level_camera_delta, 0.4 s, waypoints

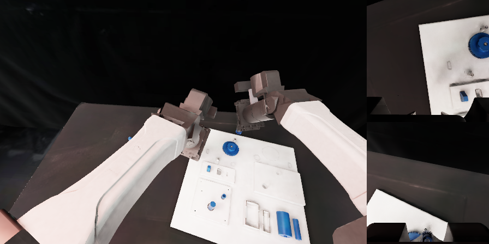R 221 463 342, -7 84 54, 99 -1 14, 12. L 25 465 237, 19 90 39, 91 -1 -42, 40. Camera 550, 2 78 63, 100 -2 0

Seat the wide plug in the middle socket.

R499523492496500500488 L441485512501514501501
